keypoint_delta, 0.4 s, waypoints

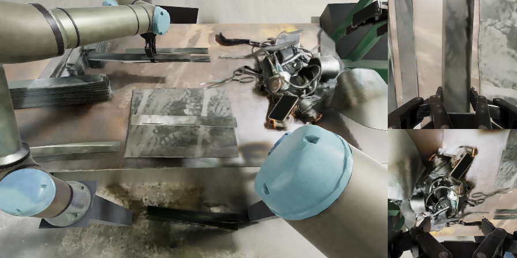R 485 313 506, -3 88 48, -100 -3 -1, 88. L -189 607 759, 0 100 0, -2 0 -100, 49. Camera 747, 1 87 50, 100 -1 0

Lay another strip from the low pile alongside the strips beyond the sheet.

L601590568502501540498501459
